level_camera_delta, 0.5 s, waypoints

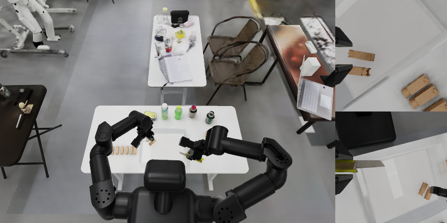R 137 1129 407, -32 94 12, 29 -2 96, 23. L -123 1282 586, 11 99 7, -80 5 59, 30. Camera 1378, 0 84 54, 100 0 0

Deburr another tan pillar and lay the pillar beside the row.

R500500500500500500477 L512559505497519518500
